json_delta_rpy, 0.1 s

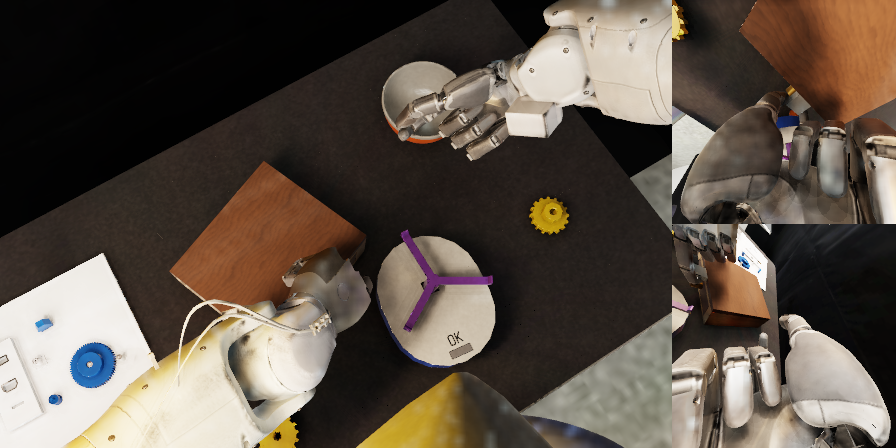R 487 -221 202, 10 98 -18, 2 18 98, 33, tips -45 -73 196, -41 -115 199, -22 -78 99, -2 -81 93, 16 -87 81. L 369 -48 75, 23 7 -97, 43 -90 4, 30, tips -44 76 191, -42 119 197, -20 79 100, 0 81 94, 18 85 83. Camera 222 31 955, 26 -15 -95, -50 -86 0

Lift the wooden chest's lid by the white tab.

{"right": {"grip": 0.37}, "left": {"position": {"x": 0.9, "y": 1.1, "z": 0.6}, "rotation": {"roll": 0.4, "pitch": -0.1, "yaw": -0.1}, "grip": 0.21}}
